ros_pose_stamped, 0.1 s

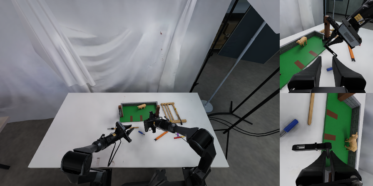R 369 -21 95, 55 39 -74, 76 13 64, 8. L 281 109 161, 59 -74 -33, -78 -63 0, 23. Camera -99 50 967, 66 -1 -75, -2 -100 -1
right_pose: {position: {x: 0.3686, y: -0.0215, z: 0.0950}, orientation: {x: 0.561, y: 0.745, z: 0.345, w: 0.109}}
right_gripper: {position: 0.0077}
left_pose: {position: {x: 0.2806, y: 0.1090, z: 0.1606}, orientation: {x: 0.735, y: -0.354, z: 0.522, w: 0.250}}
left_gripper: {position: 0.0226}

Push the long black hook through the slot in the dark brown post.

right_pose: {position: {x: 0.3779, y: -0.0210, z: 0.1060}, orientation: {x: 0.486, y: 0.799, z: 0.318, w: 0.153}}
right_gripper: {position: 0.0000}
left_gripper: {position: 0.0223}
